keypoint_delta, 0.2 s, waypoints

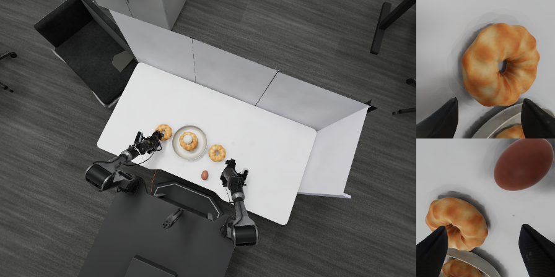R 100 1302 95, -12 91 39, -32 33 -89, 61. L -274 1323 259, 32 86 40, 43 -51 75, 53. Camera 1387, 0 98 20, 100 0 0

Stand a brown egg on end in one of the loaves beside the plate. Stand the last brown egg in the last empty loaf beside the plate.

R529503474527508491452482524 L495481489504501502493506488
